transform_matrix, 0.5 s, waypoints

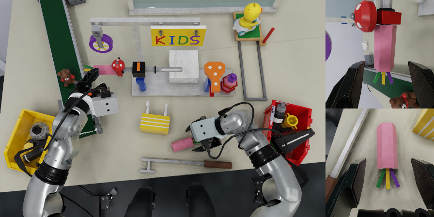R 272 -75 37, -21 67 -71, 95 30 1, 56. L 413 179 169, 84 -26 -48, -49 0 -87, 49. Camera 138 14 821, 28 0 -96, -2 -100 0
right matrix: -0.219 0.954 -0.205 0.272 0.677 0.300 0.672 -0.075 0.703 0.008 -0.712 0.037; gripper: 0.056
left matrix: -0.225 -0.495 0.839 0.413 -0.966 0.002 -0.258 0.179 0.126 -0.869 -0.479 0.169; gripper: 0.049

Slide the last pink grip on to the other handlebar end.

right matrix: -0.228 0.948 -0.224 0.262 0.670 0.319 0.670 -0.045 0.707 0.003 -0.707 0.010; gripper: 0.055
left matrix: -0.225 -0.495 0.839 0.413 -0.966 0.002 -0.258 0.179 0.125 -0.869 -0.479 0.170
